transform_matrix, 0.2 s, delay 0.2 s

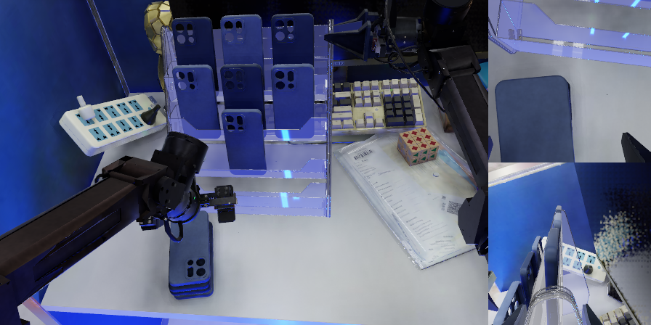R 578 -32 301, 6 100 5, 95 -5 -30, 41. L 335 211 113, 46 2 -89, 10 -99 3, 87. Camera -121 2 766, 65 15 -74, 9 -99 -12
right matrix: 0.298 0.952 0.064 0.578 -0.063 -0.048 0.997 -0.032 0.952 -0.301 0.046 0.301; gripper: 0.041
left matrix: 0.883 0.097 0.459 0.335 0.100 -0.995 0.018 0.211 0.458 0.030 -0.888 0.113; gripper: 0.087

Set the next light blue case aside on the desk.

right matrix: 0.298 0.952 0.067 0.579 -0.064 -0.050 0.997 -0.031 0.952 -0.301 0.046 0.301; gripper: 0.026
left matrix: 0.971 0.140 0.193 0.319 0.141 -0.990 0.012 0.225 0.193 0.016 -0.981 0.099
